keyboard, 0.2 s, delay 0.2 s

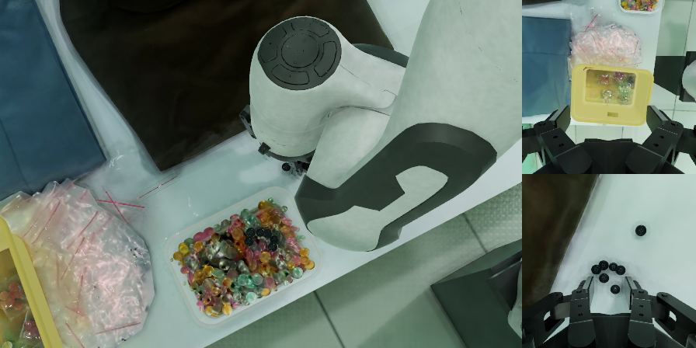R 33 835 231, 0 100 0, 79 0 -61, 36. L -302 541 47, 1 100 -1, 49 -1 -87, 85. Camera 854, 0 97 24, 100 0 0

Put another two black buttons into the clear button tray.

R> x1
